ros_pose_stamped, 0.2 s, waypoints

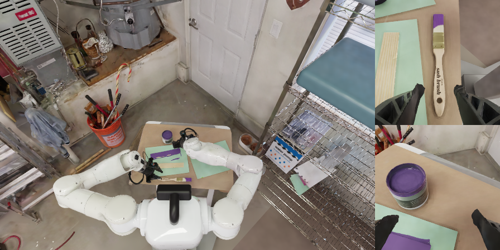R 547 16 109, 63 35 -70, 48 -88 0, 84. L 307 126 76, 1 -56 -83, -100 -2 0, 40. Camera -190 -49 1349, 56 1 -83, 4 -100 1
right_pose: {position: {x: 0.5470, y: 0.0161, z: 0.1093}, orientation: {x: -0.893, y: -0.226, z: -0.377, w: 0.098}}
right_gripper: {position: 0.0842}
left_pose: {position: {x: 0.3074, y: 0.1260, z: 0.0759}, orientation: {x: 0.682, y: -0.669, z: 0.211, w: 0.207}}
left_gripper: {position: 0.0398}

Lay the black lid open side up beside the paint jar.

right_pose: {position: {x: 0.5413, y: -0.0167, z: 0.1155}, orientation: {x: -0.894, y: -0.215, z: -0.382, w: 0.093}}
right_gripper: {position: 0.0850}
left_pose: {position: {x: 0.3076, y: 0.1261, z: 0.0758}, orientation: {x: 0.682, y: -0.669, z: 0.212, w: 0.207}}
left_gripper: {position: 0.0446}
